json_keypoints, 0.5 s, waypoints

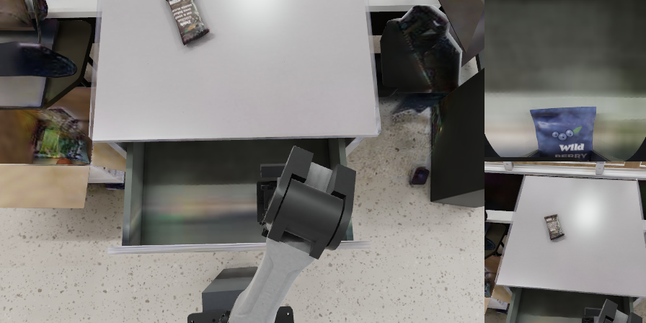R 237 -109 -201, 43 -2 -90, -5 -100 0, 56. Camera 147 -13 742, 23 -2 -97, -8 -100 0
{"arm": {"points": [185.7, -106.1, -92.1, 238.6, -71.2, -200.8, 235.0, -146.7, -200.5]}}

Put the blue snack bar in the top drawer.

{"arm": {"points": [193.0, -107.3, -96.0, 246.4, -78.6, -204.5, 242.9, -143.0, -204.1]}}
